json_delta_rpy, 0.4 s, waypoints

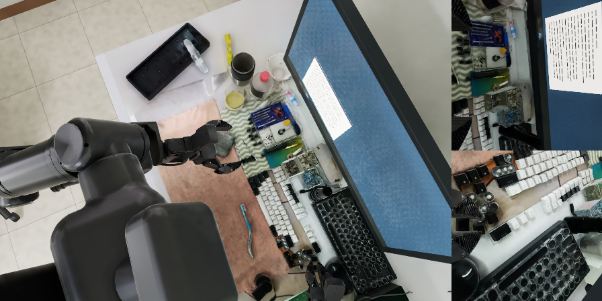R 361 -226 36, 30 54 -79, 88 -47 0, 16. L 270 222 211, 80 -13 -58, -15 -99 2, 105. Camera 144 23 1199, 8 20 -98, 92 -40 0

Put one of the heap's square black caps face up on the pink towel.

{"right": {"position": {"x": -59.6, "y": 77.6, "z": 17.3}, "rotation": {"roll": 0.2, "pitch": 0.4, "yaw": -27.8}, "grip": 0.00}}
